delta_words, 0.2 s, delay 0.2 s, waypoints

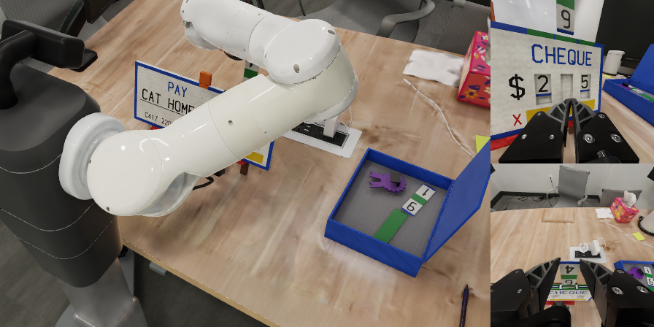R 16 683 951, 32 73 60, 88 0 -47, 33. L -37 894 863, 76 20 62, 65 -11 -75, 0. Camera 1009, 0 74 67, 100 0 0

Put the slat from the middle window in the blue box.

R right 3 up 14 near 10 tipnear 2 ccw 3 tipright 2 close 33 L away 1 tipaway 0
